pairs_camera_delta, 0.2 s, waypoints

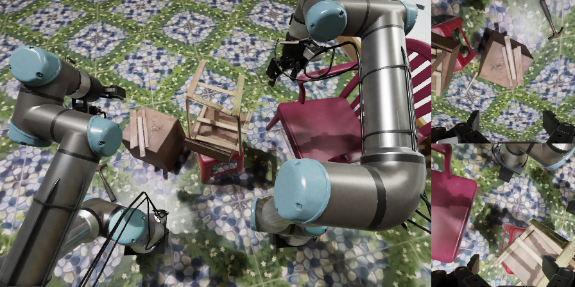R 230 -214 767, -9 58 81, -89 32 -32, 88. L -355 -153 726, -2 -1 100, -100 3 -2, 87. Camera 1247, 1 -47 -88

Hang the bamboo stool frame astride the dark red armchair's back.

R: position x=-121 y=+1 z=+20 rotation rx=-13.7 ry=+1.6 rz=-20.9
